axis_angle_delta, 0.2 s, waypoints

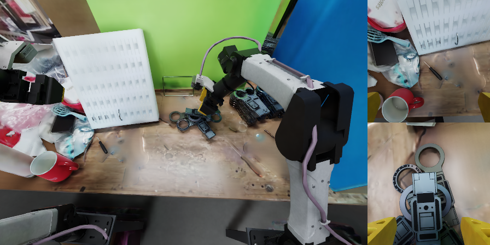R 434 -55 108, -4 61 -79, 99 -9 -12, 59. L 273 355 310, 46 1 -89, 0 -100 -1, 94. Camera 38 -25 587, 54 6 -84, 8 -100 -2

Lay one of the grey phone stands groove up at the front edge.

right position: -0.7 -3.2 -2.8; rotation: -0.47 0.29 0.83 3.4; gripper: 5.8
left position: 0.0 0.0 0.0
